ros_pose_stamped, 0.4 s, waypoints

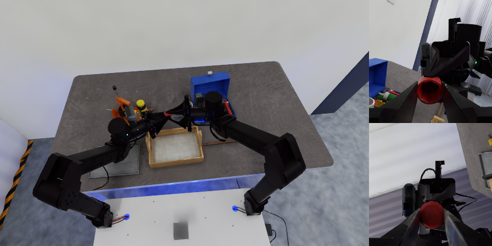R 321 13 263, 14 99 -11, -30 -6 -95, 27. L 321 27 260, 36 -93 13, -90 -30 30, 27. Camera -127 -16 881, 55 -4 -83, -8 -100 -1
right_pose: {position: {x: 0.3208, y: 0.0133, z: 0.2628}, orientation: {x: -0.726, y: 0.158, z: 0.052, w: 0.667}}
right_gripper: {position: 0.0271}
left_pose: {position: {x: 0.3208, y: 0.0268, z: 0.2598}, orientation: {x: 0.594, y: -0.285, z: 0.547, w: 0.517}}
left_gripper: {position: 0.0275}

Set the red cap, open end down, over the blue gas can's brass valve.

right_pose: {position: {x: 0.3235, y: 0.0135, z: 0.2613}, orientation: {x: -0.726, y: 0.163, z: 0.048, w: 0.666}}
right_gripper: {position: 0.0000}
left_pose: {position: {x: 0.3203, y: 0.0258, z: 0.2591}, orientation: {x: 0.595, y: -0.284, z: 0.547, w: 0.516}}
left_gripper: {position: 0.0410}
